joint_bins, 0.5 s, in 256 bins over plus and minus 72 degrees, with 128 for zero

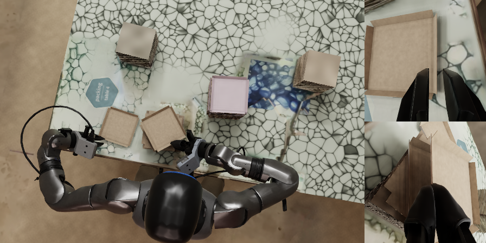R joints -53 -63 69 -49 -8 14 26, 153 38 89, 4 84 -54, 55 44 71, 0. L joints 23 69 15 22 -23 -58 -81, 123 272 44, 13 -67 -73, -94 14 -30, 13. Camera 122 10 1201, 9 1 -100, 17 -99 0

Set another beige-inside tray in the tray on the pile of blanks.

120 140 128 137 144 138 145 0 125 120 125 121 143 134 138 44
